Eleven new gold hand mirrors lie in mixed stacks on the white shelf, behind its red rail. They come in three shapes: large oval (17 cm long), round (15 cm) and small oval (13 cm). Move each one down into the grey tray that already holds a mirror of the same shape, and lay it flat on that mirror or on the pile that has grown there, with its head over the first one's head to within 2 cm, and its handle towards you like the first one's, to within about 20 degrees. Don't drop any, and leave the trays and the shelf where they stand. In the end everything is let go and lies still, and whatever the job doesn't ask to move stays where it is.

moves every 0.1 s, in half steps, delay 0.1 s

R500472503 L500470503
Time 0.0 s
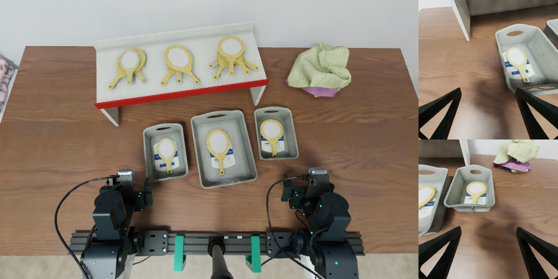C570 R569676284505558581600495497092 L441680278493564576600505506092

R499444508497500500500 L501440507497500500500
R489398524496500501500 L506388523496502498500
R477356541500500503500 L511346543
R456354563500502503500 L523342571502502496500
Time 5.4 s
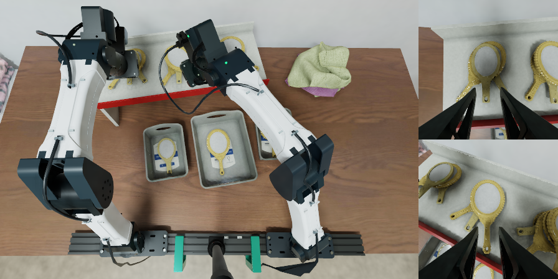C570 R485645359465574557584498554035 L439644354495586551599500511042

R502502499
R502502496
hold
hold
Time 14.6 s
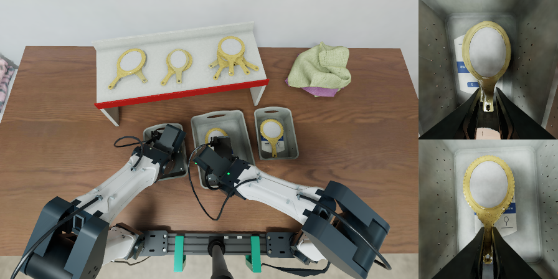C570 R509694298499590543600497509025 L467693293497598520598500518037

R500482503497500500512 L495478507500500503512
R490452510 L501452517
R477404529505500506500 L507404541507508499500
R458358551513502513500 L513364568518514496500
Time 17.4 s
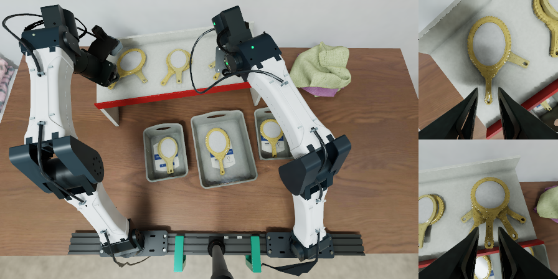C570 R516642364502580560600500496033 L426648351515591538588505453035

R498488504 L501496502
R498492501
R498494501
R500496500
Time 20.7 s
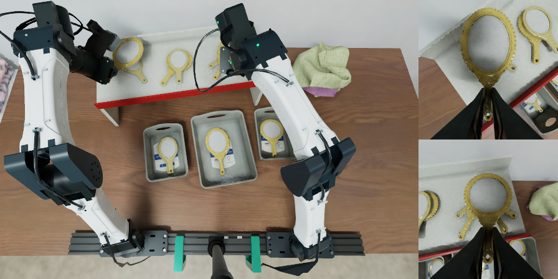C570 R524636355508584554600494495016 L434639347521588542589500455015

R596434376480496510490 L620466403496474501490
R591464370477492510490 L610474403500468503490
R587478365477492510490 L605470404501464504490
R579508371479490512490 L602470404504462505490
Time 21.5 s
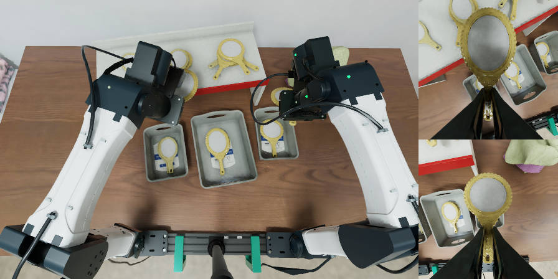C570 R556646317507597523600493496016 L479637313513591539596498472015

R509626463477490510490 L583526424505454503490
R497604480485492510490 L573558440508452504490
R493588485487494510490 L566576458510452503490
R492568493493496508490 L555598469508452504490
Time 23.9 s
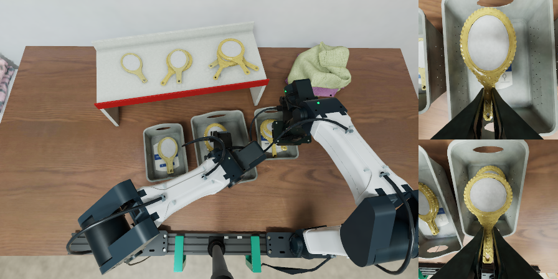C570 R557673311502599510600498501016 L508682295493591541599503512015

R501524507502500499506 L508514504496500495504
R501548517503502495500 L515532506492500493500
R501558512502502493509 L514542504489500493507
R503562500497502492500 L509544498487500493500
R507560492494502492500 L502536496488500494500
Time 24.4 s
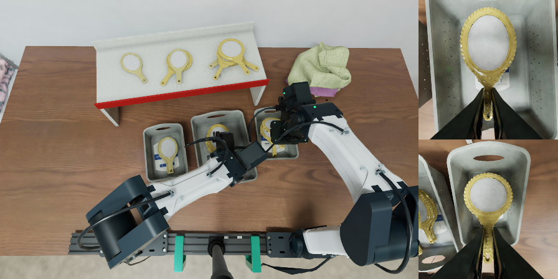C570 R556677314502599516600498501017 L511686296495591540599500512015

R505556491492502493500 L496534495488500494500
R503552490493502495500 L495524497490500497500
R503552490493502495500 L495516497493500498500
R503552490493502495500 L495510497493500498500
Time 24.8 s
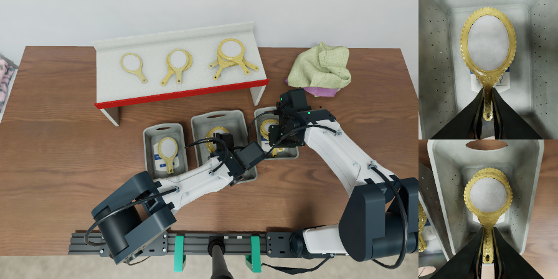C570 R557683314502598517600497500017 L512690296496592538599499512015

R503558488489502496500 L493508498493500498500
R503564485486502496500 L493508498493500498500
R504570482485502494500 L493506498
R504560479485502494500 L496506498496500498523
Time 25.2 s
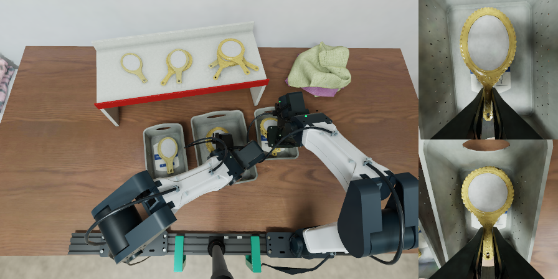C570 R557689316503598519600497500017 L511690296497593536599498513015

R502544480486502496500 L499502498499500498523
R503530485489502496500 L504478502499502498513
R502526486489502496500 L507454505
R502528486489502496500 L512406521
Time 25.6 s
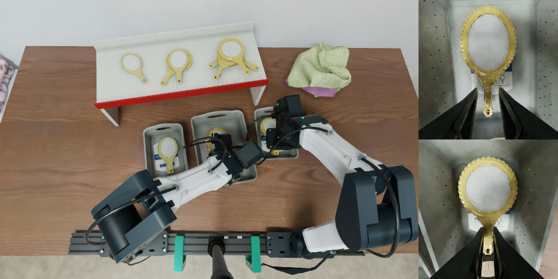C570 R557691315503598518600497500017 L510691295496594535599500513037

R502526486491502495500 L522362541507502492500
R503522488492502496523 L510336564514502489500
R501516489493502498523 L490328574516504488500
R500480503499502498511 L462340584515506490500
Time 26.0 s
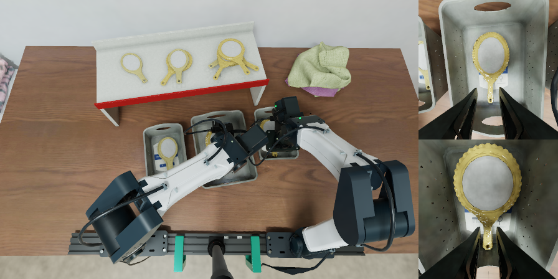C570 R557694313504599513600496500033 L509675300493594533599503514037

R497446515 L445354589514508492500
R491396543512494503500 L434364588512510493500
R481350576528486506500 L431366587513514494500
R469324596540478509500 L432372592515516493500
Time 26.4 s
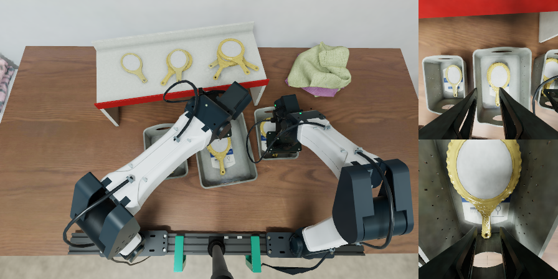C570 R558690311506600505600494500039 L497657315494593535599501515037

R460314601544470511500 L433380596516516495500
R447320601543466512500 L437406608518516496500
R439328597541464513500 L445436620519516498500
R431338600540462515500 L453472621513516500500
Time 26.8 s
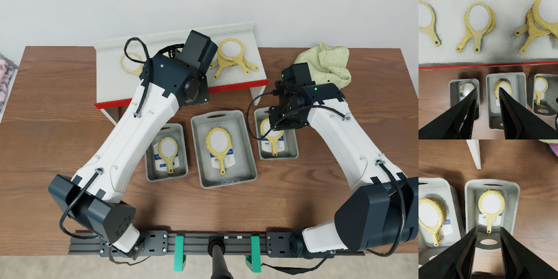C570 R552661327501597526599496511039 L482638335498589545599496513037

R427354601534462514500 L463488624513514500500
R419380610538462513500 L478506601507514499500
R410394619546460512500 L488518578501512502500
R406422623544462514500 L500522546496510501500
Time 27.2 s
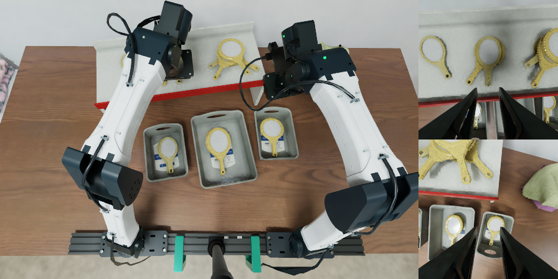C570 R541642345490590543596498527039 L475642353498588547599497510037

R406444623540464512500 L506524523491508502500
R420480599526470507500 L507510509494506502500
R434502578515474506500 L508494507
R456510547505482503500 L507484505
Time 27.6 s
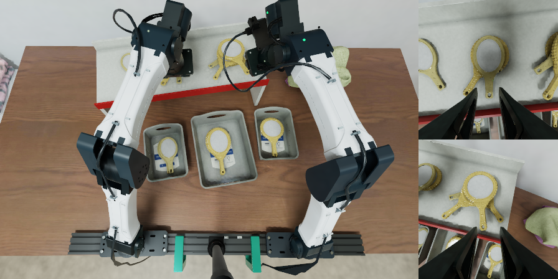C570 R529642363481583552592496539039 L475647355497591542600500507037

R472508529500486503500 L505482503
R483490514502490503500 L505482503
R485474510508490504500 L505484503
R486466508509492505500 L505488503
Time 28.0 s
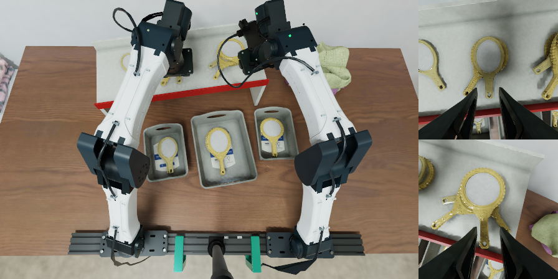C570 R527648366481586548591497541039 L475646356498590543600499507037

R485464507509492505500 L504496502
R486464508509492505500
R487470506509492505500
R488478504507494505500
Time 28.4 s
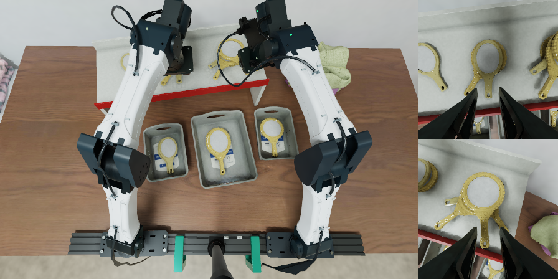C570 R526645366479584550591497542039 L475645356498590543600499507037

R491486502504496502500
R494486502
R497490502
hold
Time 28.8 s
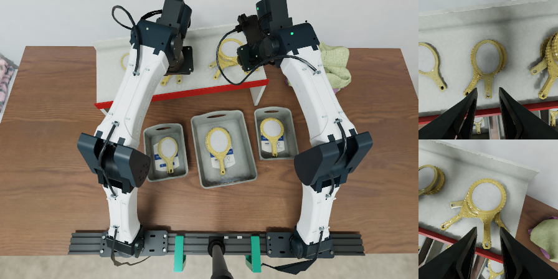C570 R525643367477583551590497544039 L475645356498590543600499506037

hold
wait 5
R497520500494498499500 L500524503497500502500
R494538499492498499500 L499548506492498506500
R494548502489496499500 L498562507489498509500
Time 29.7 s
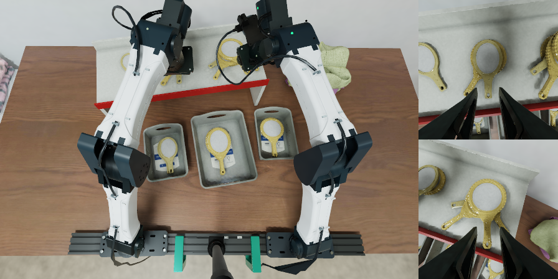C570 R525644367478584550590498544039 L476645356498590543600499506037

R494552499487496500500 L498570507487498510500
R494542499490496500500 L495554504491496507500
R496526498493498501500 L494534502495496507500
R499514498497498500495 L494520499499498506500
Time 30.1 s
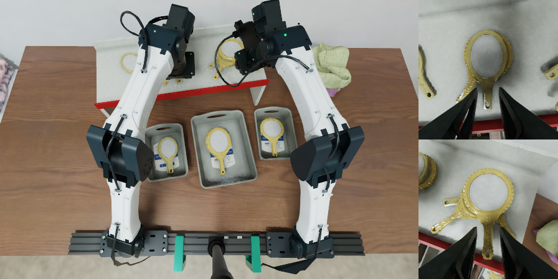C570 R524650367477586545589500545039 L476653357496593537600501506037

R499510498498498501495 L494516499
R499508498498498501494 L492516496499498506500
R500508497 L493510495
R500508497 L493508495
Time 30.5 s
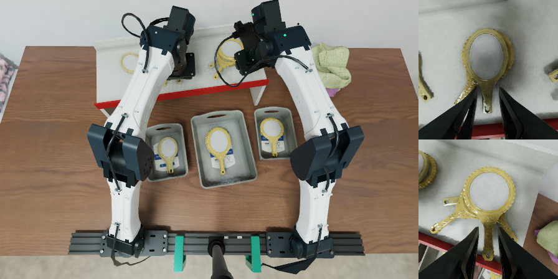C570 R524651367477586545589500546032 L476655358495593537600502507037

R500508497 L495500497
R502508499497500500494 L496500495
R502510496497500500494 L496500495
R503508498497500500472 L496500495498498501462
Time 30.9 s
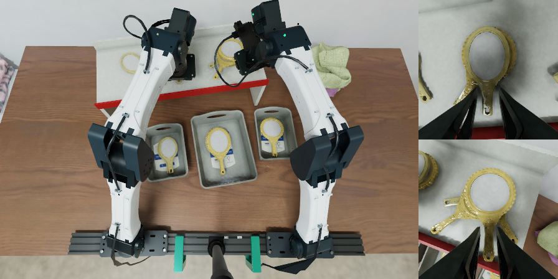C570 R524651367476586545589500546027 L475656358494592538600503507037

R503508498497500500474 L498500497498498501462
R503470500507500502485 L499466498508498497473
R503438500517500505485 L500432500515500493473
R512398483519504505485 L498394478519498492473
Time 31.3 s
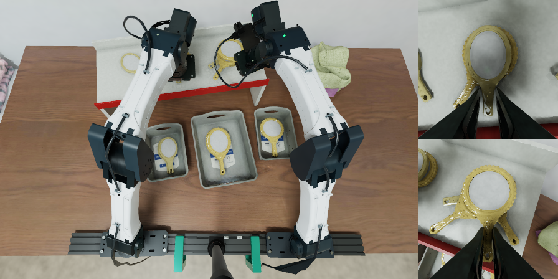C570 R524651367476586545589500547017 L475655358494592538600504507027

R523358461523506507490 L497358457525498490490
R548350419510512503490 L495366413514496492490
R570366386497518500490 L495398374499496496490
R588402372492526496490 L496444353492494496490
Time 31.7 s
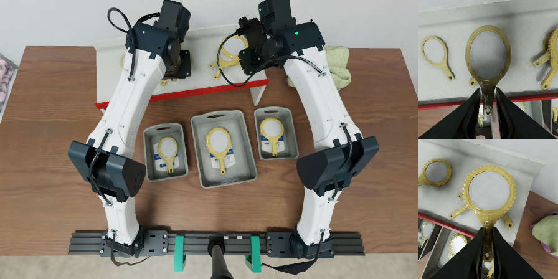C570 R526639358476586545589500546017 L473640348495591542600502508027

R596432373492534496490 L498472352492492496490
R598462366491536495490 L493482345493492495490
R600478365491536495490 L491480347495490494490
R593514373489536493490 L487508355495490494490
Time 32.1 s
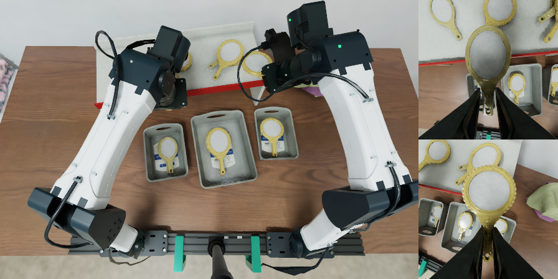C570 R542632333484591537594503533017 L471637317494594533599503510027

R586546383491536492490 L484540367497488492490
R569588410488536491490 L482588402493488495490
R560612430488536491490 L482614432493488495490
R544626455487534493490 L485628456492490496490
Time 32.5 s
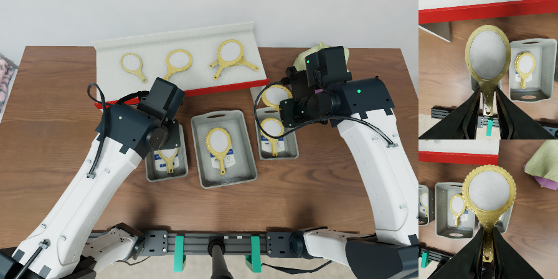C570 R552647315492595531598502519017 L467650298493595529599503515027

R536628469488534491490 L488630466491492495490
R526604485491528492490 L495606478493494495490
R521582491494526492490 L499586486495496494490
R516560500498518494490 L505560496499496493490
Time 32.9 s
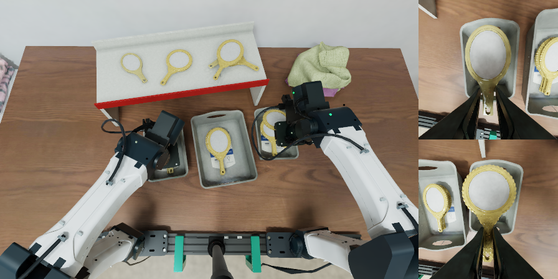C570 R555666311497597524600501508017 L465670293491597524598504517027

R514554499498514494490 L507546499499498493490
R514530499501510494490 L508526504498498494490
R513512500501508494490 L508512504498498494490
R512498503503508495490 L509504505498498494490
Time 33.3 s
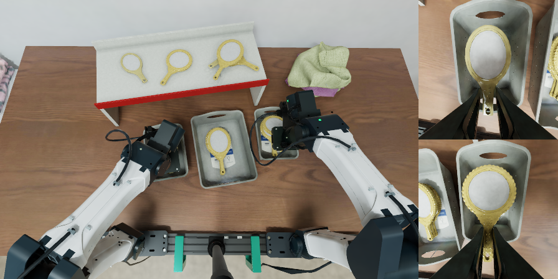C570 R556675310499598522600501504017 L465677292492597524598504517027

R512496506503508495490 L509502505498498494490
R512496506503506495490 L509502505498498494490
R512496506503506495490 L509500505499498496490
R508496504502506496490 L508498507
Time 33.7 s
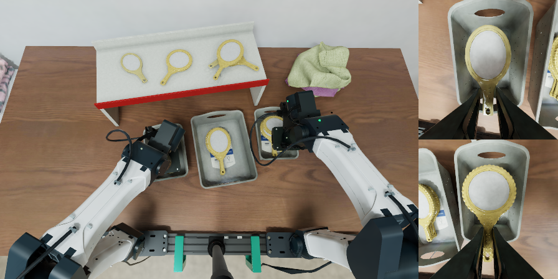C570 R556675311500597523600500503017 L465677292492597524598503517027

R507496502 L506496508
R504496502 L505496506
L503494508
L503494508
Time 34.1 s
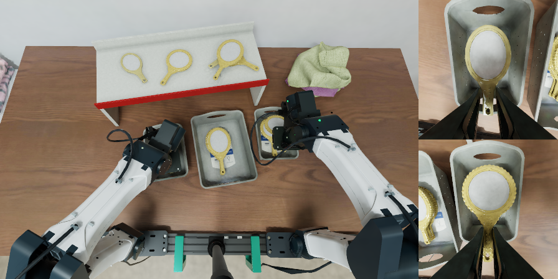C570 R557675311502597523600498500017 L466678292493597523598503518027

L502494506
L502494506
L502494506
L502494506
L500496503
hold
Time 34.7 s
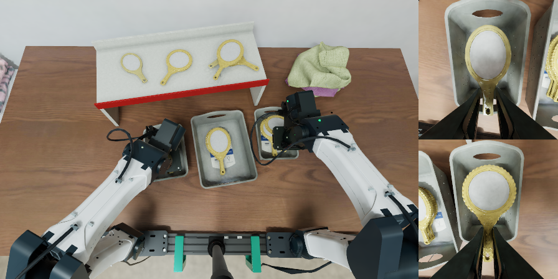C570 R557675311502597523600498500017 L466677292494597524598502518027

hold
R498496501
R500498503
R500498503
R498496504
R497496502
R498498504
R500496503
R499516506503500500504 L499526506503500500504
R497536510 L497552510507500502500
R499554506500500500507 L490574500504498505507
R502576486490500500500 L478588479494498512500
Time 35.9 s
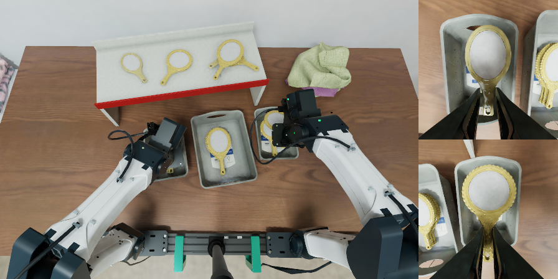C570 R556675316501596530600499500017 L468681297497595531598497518027

R504576476487500500508 L480574478494498512500
R503566478487498500500 L483562478496498511500
R501560476490498500500 L484544477495498509500
R500564477490498500500 L483532475493498508500
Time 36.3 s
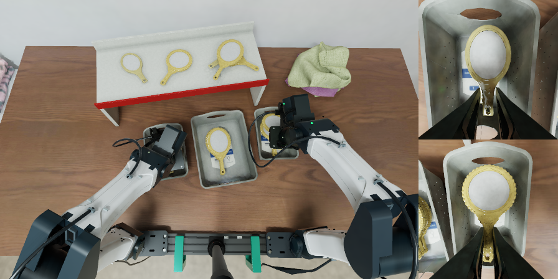C570 R557682316501596528600499500017 L467688297495594532598499519027

R500568474490498500500 L485524478493500508500
R501568476489498499500 L487522477493500508500
R502554473489498499500 L488522479494500505500
R502540473489498499500 L488522479494500505500
